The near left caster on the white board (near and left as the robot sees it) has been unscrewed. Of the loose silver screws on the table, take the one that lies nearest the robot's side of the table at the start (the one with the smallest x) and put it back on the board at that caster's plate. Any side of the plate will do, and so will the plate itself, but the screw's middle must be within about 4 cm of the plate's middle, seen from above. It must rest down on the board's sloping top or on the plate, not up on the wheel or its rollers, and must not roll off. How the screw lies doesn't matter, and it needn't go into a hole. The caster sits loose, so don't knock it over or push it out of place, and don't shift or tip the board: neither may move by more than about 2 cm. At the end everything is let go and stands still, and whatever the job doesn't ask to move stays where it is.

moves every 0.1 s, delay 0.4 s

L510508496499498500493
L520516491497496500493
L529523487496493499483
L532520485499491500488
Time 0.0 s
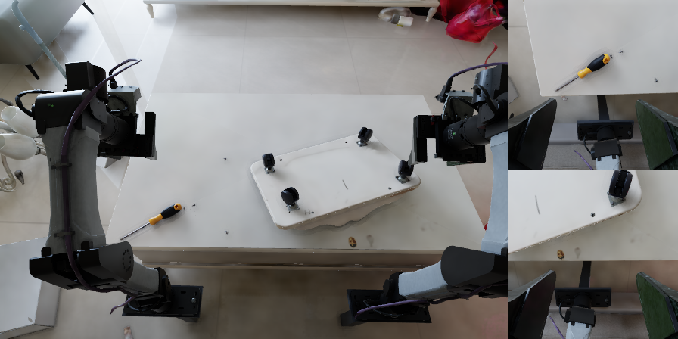C557 R605639345501589545600500498087 L430641351502589546600501494087

L530518486501488500492
L519509491503489500500
L518511494503488500488
L520515493502488500488
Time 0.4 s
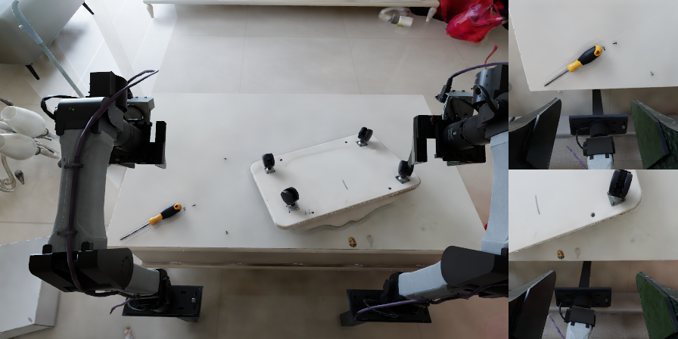C557 R605639345501589545600500498087 L438650347502592538600500495069

L528522489500489500492
L519513492501490500500
L517514494502489500488
L519517493502488500488
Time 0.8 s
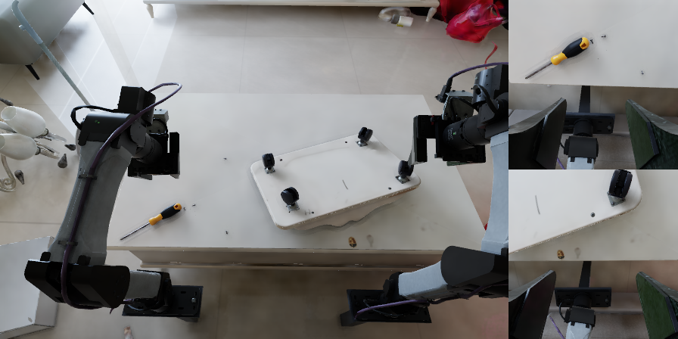C557 R605639345501589545600500498087 L445655344499593537600501501062

L526524488500489500492
L518516492501490499500
L516516494502489499488
L518519494501488499488
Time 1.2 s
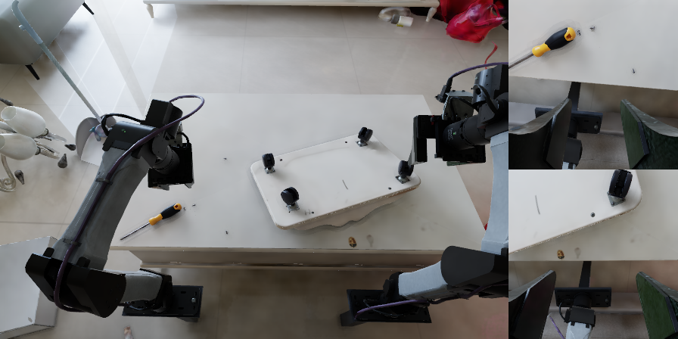C557 R605639345501589545600500498087 L454663340496594532600501508047

L524527490500489500492
L518519493500491499500
L516522496500490500490
L517527496499489500490
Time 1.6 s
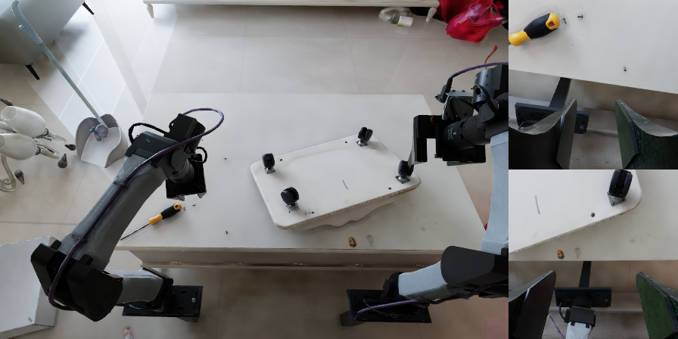C557 R605639345501589545600500498087 L460670337494595529599502514039

L521536492497489501493
L515528495498491501500
L513528497499490500500
L513530498499490500500
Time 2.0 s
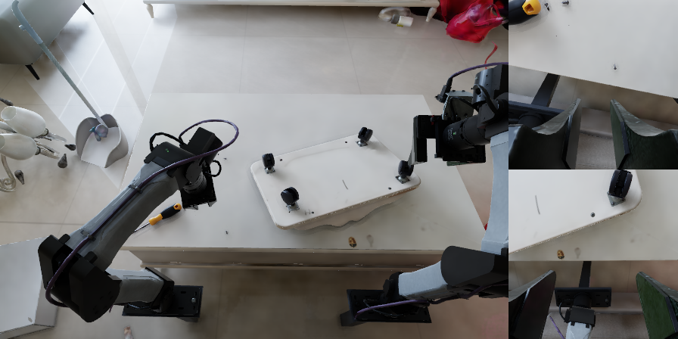C557 R605639345501589545600500498087 L467676334494596527598501521029

L515537495497490501500
L512530496497492501500
L508526498499492500500
L505522499500493500500
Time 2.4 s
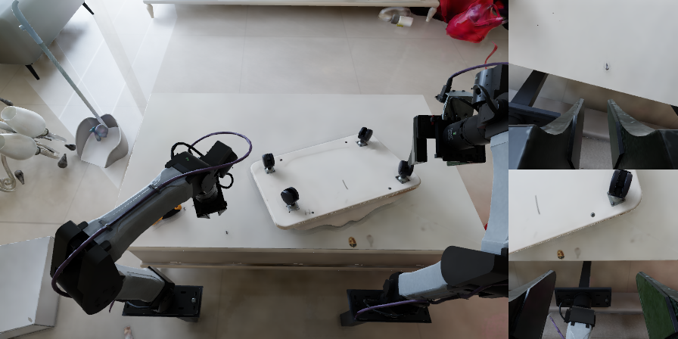C557 R605639345501589545600500498087 L473687331492597523596501529025

L504523498499494500500
L504521497498496501500
L503518497498496501500
L502515497498497501500
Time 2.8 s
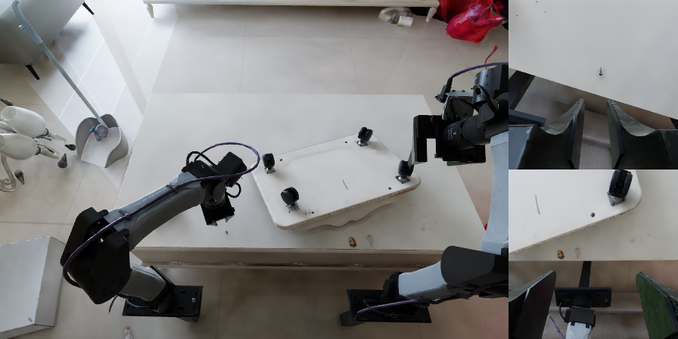C557 R605639345501589545600500498087 L477696330491598520594502535025

L501513496498497501500
L500513495498498501500
L500513494497498501500
L500513494497498501500
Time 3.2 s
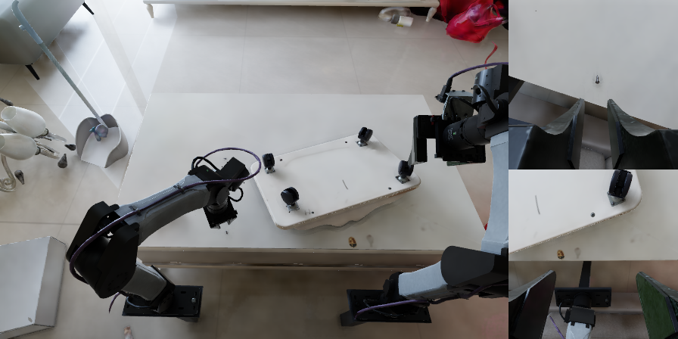C557 R605639345501589545600500498087 L478701331490598518592502538025

L500510494497499501500
L500507493
L500505493
L499505493497500501500
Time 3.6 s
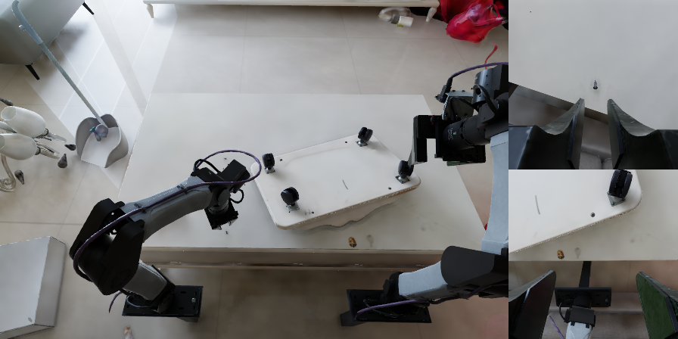C557 R605639345501589545600500498087 L478704331490598518592502540025

L499505492497500501500
L498505492497500501500
L498504493497500501500
L499502495
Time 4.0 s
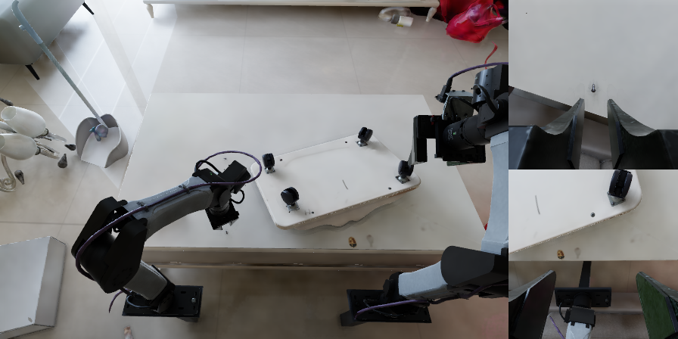C557 R605639345501589545600500498087 L478705331490598518591502541025

L500501497
L500500498
hold
hold
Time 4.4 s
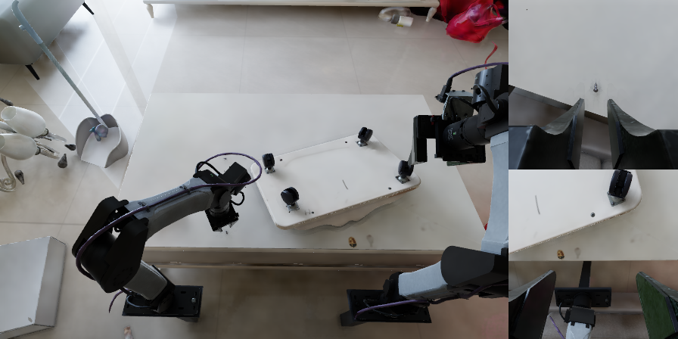C557 R605639345501589545600500498087 L478706330489598517591503541025

hold
L499505498
L500509498
L500512498
L503511501
L504509504
L504508505
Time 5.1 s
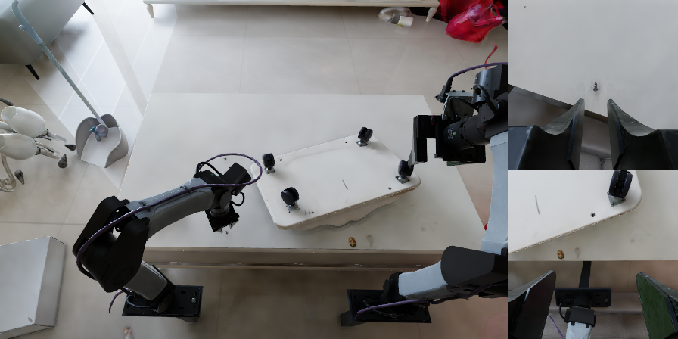C557 R605639345501589545600500498087 L478706329489598516591504541025

L504507505
L504506505
L504505505
L503503504
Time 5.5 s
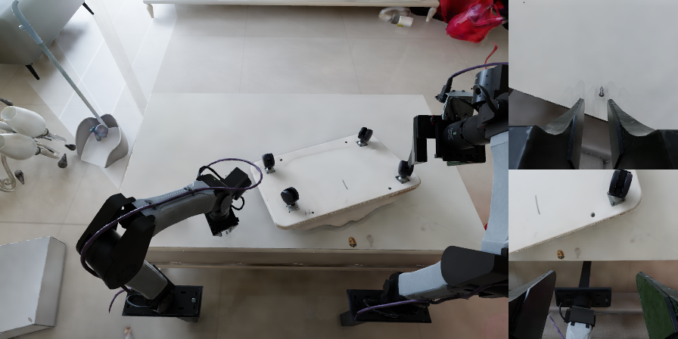C557 R605639345501589545600500498087 L478710328488598514591505541025

L503502504
L503501504
L503500504
L503500503
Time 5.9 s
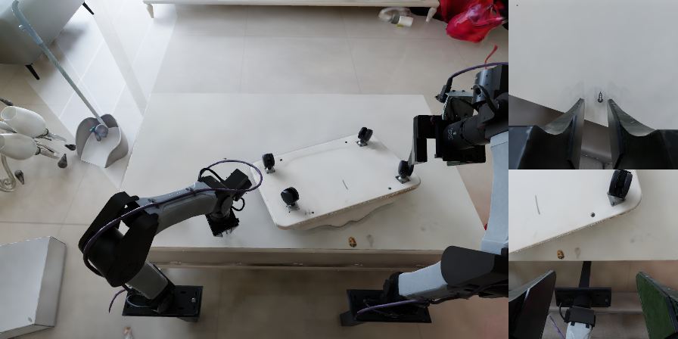C557 R605639345501589545600500498087 L478712328488598514591505541025

L502500503
L502500503
L501500502
hold
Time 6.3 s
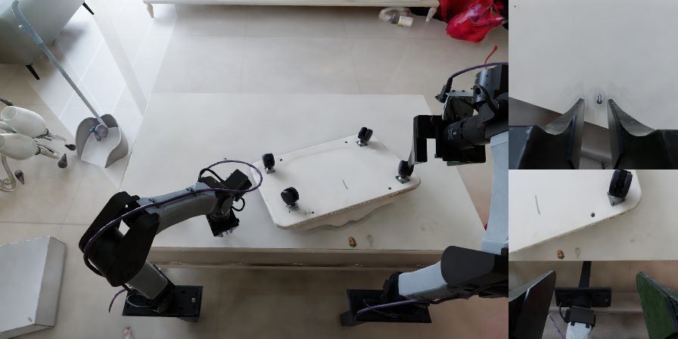C557 R605639345501589545600500498087 L478712328488598515591505541025

hold
hold
hold
L499502500
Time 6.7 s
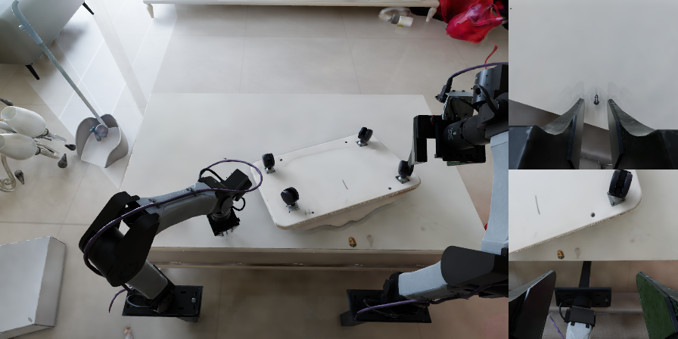C557 R605639345501589545600500498087 L479712329489598516591503541025

L499504500
L500504500
L500503501
L500502501500500500475
L500502500500500501475
L498502499499500501488
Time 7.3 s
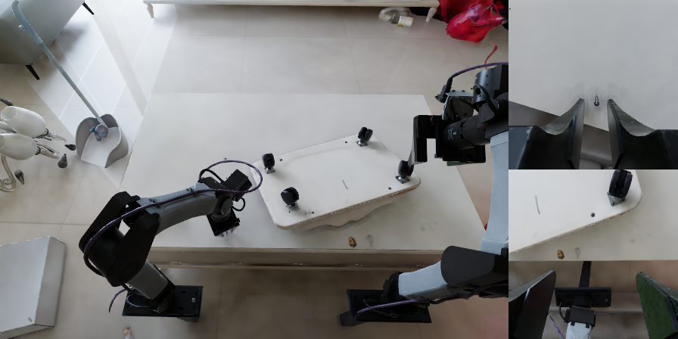C557 R605639345501589545600500498087 L479713329489598516591503541025

L497502498
L497502498
L497502498
L498496498499504502496
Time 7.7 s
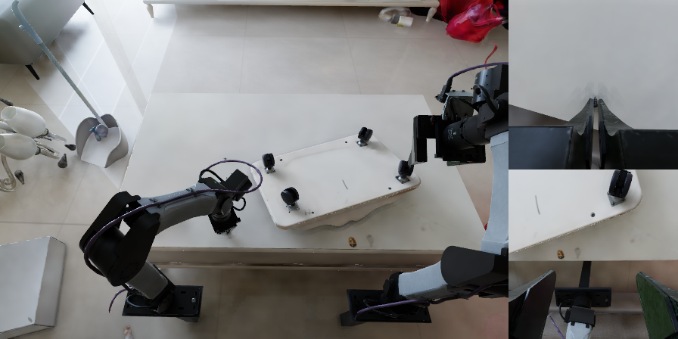C557 R605639345501589545600500498087 L479713330491598517591502541005

L498490498499508501496
L500478498499516502496
L503466499499523501496
L509455501500528500496
L513450501501530499496
L516449499501531499496
L516451497500531499496
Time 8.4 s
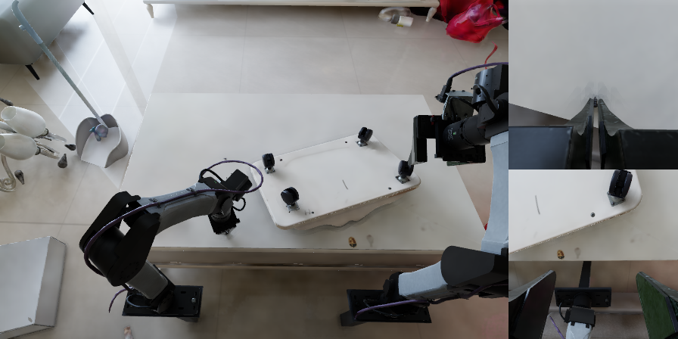C557 R605639345501589545600500498087 L479711329490598516594505532005

L518453496500531499496
L520456496499531499496
L523460495499532500496
L525465496498532501496
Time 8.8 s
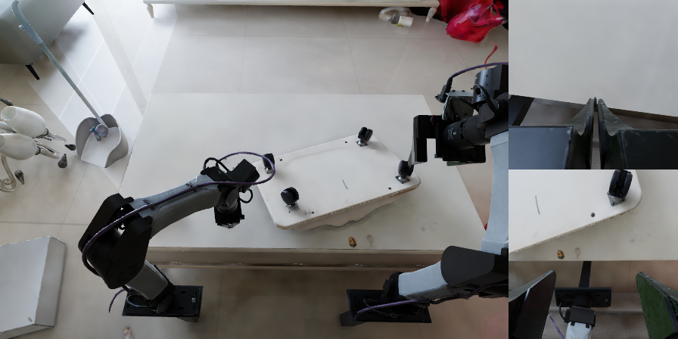C557 R605639345501589545600500498087 L484701330494598519599504509005

L527471496498531502496
L528473496498531502496
L529475497498531501496
L530476497498531501496
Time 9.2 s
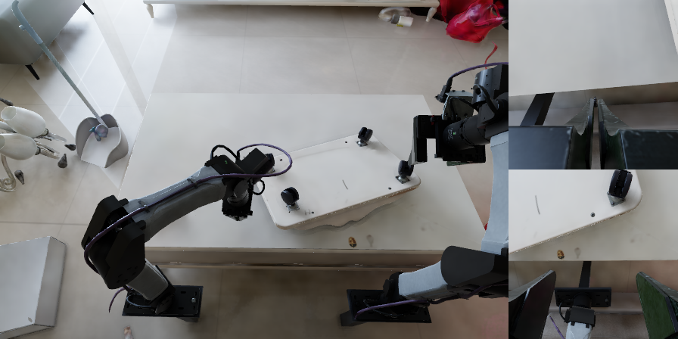C557 R605639345501589545600500498087 L491690331501598521598503481005

L531478498498531500496
L532480498498531500496
L533483498499531500496
L533484498499531500496
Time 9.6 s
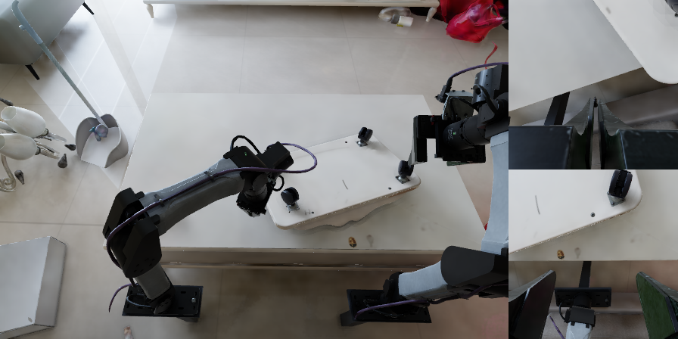C557 R605639345501589545600500498087 L502683331506598520588504454005

L534488498499531501496
L534490498498531500496
L521492498498523500496
L517494497498522500496
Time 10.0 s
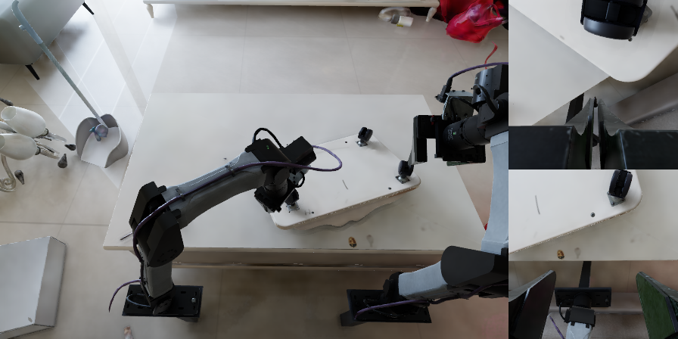C557 R605639345501589545600500498087 L513680331511598517572504431005

L516494498498520500496
L521494499499520499496
L515496497499516499496
L510498496499514500496
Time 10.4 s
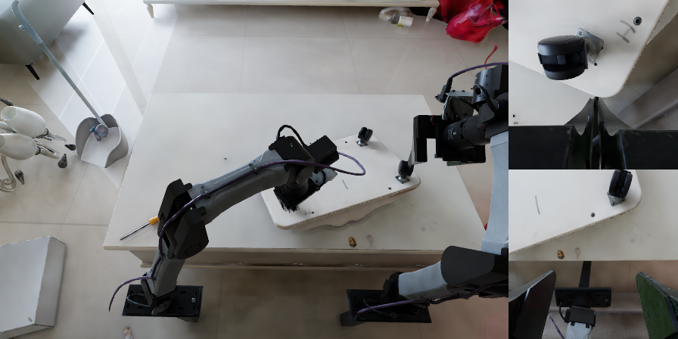C557 R605639345501589545600500498087 L524680332514598513552504415005

L508497498499513500496
L510498500499512499496
L509499499499512499496
L508499498498511499496
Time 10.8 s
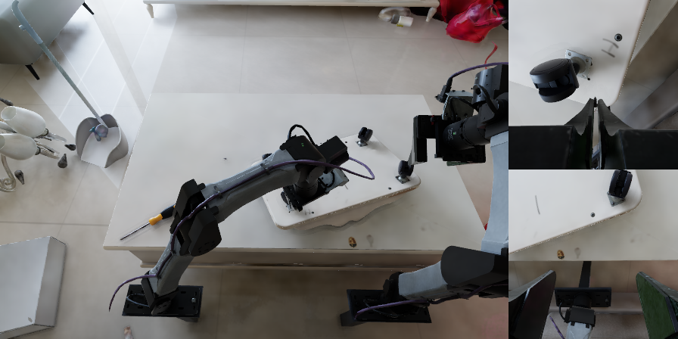C557 R605639345501589545600500498087 L529681332515598511538504408005

L509498498499511498496
L510497498499511498496
L508496497499509498496
L507495498499507498496
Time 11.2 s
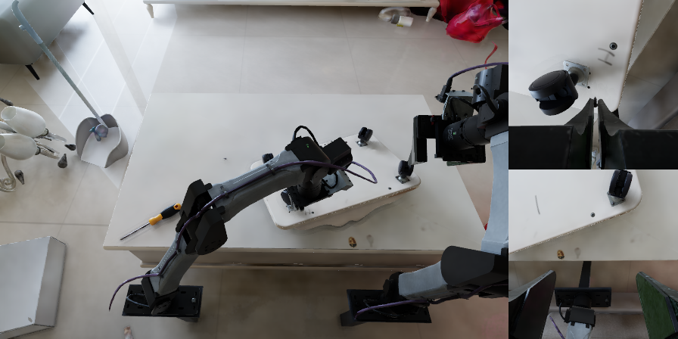C557 R605639345501589545600500498087 L531682333515598509531505405005

L504494497499505498496
L503493497499504498496
L502493497499503498496
L503493497499503498496
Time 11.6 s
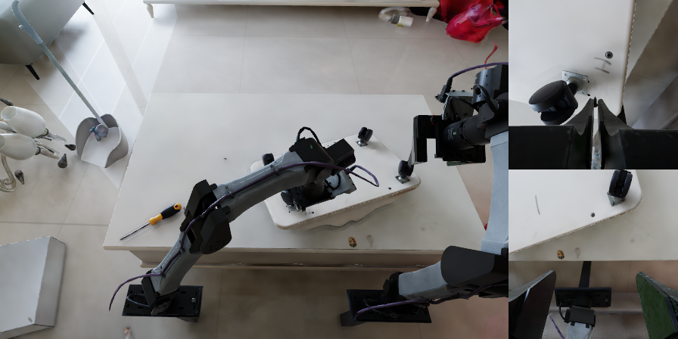C557 R605639345501589545600500498087 L533684333515598508524504403005

L502493498499503498496
L502495498
L500498498
hold
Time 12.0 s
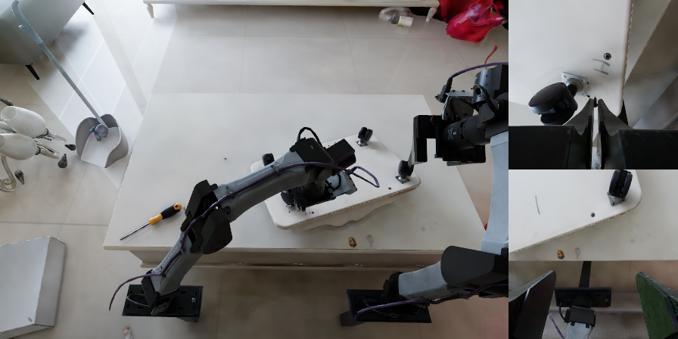C557 R605639345501589545600500498087 L533683333516598508522504403005

hold
hold
hold
L497505501
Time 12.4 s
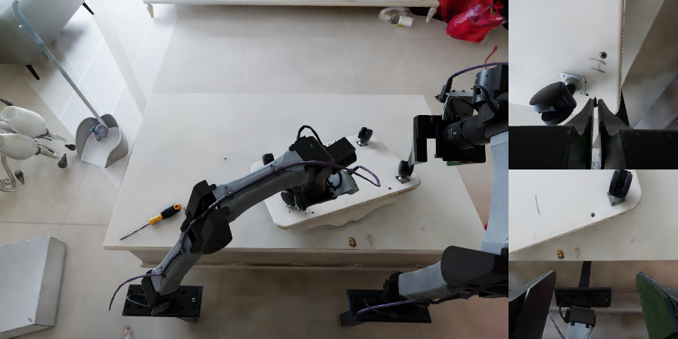C557 R605639345501589545600500498087 L534682333517598507520503402005

L495509502
L493512502
L496507505502499498496
L500497507503499495496
L503492508504499493496
L503493507504499493496
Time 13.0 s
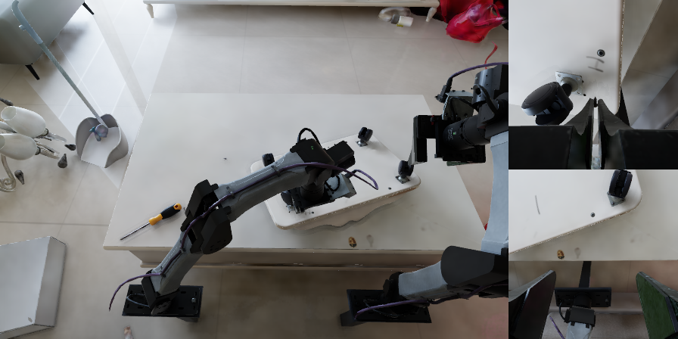C557 R605639345501589545600500498087 L531686331513599504520501402005

L503496506504499494496
L503496506504499494496
L503498506503499495496
L502500507503499495496
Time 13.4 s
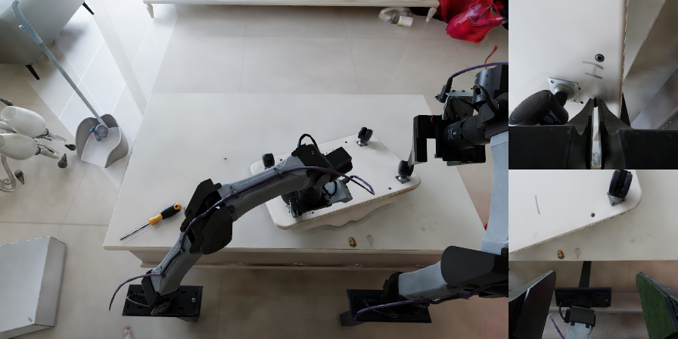C557 R605639345501589545600500498087 L530689331512599503519501402005

L502500507503499496496
L503500506503499496496
L503500506502499496496
L502500506502499496496
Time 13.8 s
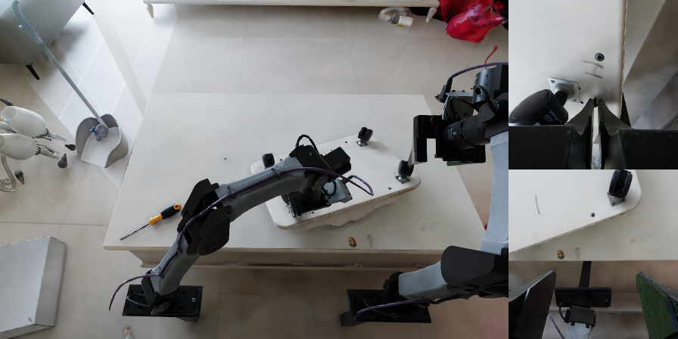C557 R605639345501589545600500498087 L530689331513599504519501402005

L502500507502499496496
L503500506502499496496
L503500506502499497496
L503500506502499498496
L503501505
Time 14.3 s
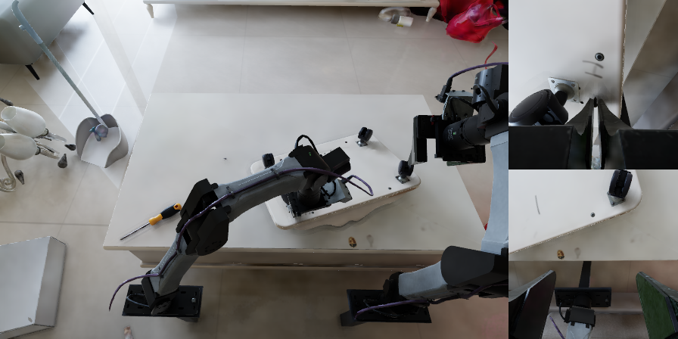C557 R605639345501589545600500498087 L530689331514599504519502402005

L503502505
L503501505501499498514
L502502505501499499508
L502501504501499499506
